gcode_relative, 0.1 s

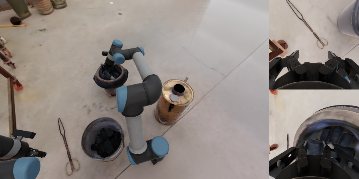R 720 -277 272, 12 47 -87, 5 -88 -47, 40. L 327 299 320, 0 -1 -100, -66 -75 1, 85. Camera -28 -92 1035, 48 -32 -82, -55 -84 0

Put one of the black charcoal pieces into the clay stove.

T1 G91 G1 X0.7 Y0.3 Z-5.3 A0.0 B0.0 C0.0 S0.1
